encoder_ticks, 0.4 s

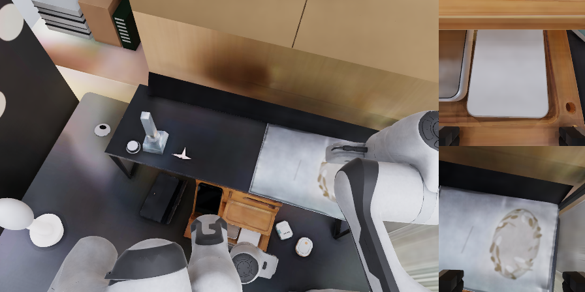R joints -1 -52 1 -152 0 114 45, 330 -313 433, 23 -1 -97, -2 -100 0, 78. L joints -105 29 31 -153 4 187 -24, 165 -81 26, 27 -9 -96, -24 -97 2, 78. Camera 8 6 1133, 43 2 -90, 8 -100 1
2035,1457,2055,313,2050,3347,2564,78,852,2382,2403,306,2094,4177,1779,78

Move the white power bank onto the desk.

2035,1457,2055,313,2050,3347,2564,78,893,2387,2387,319,2111,4184,1785,78
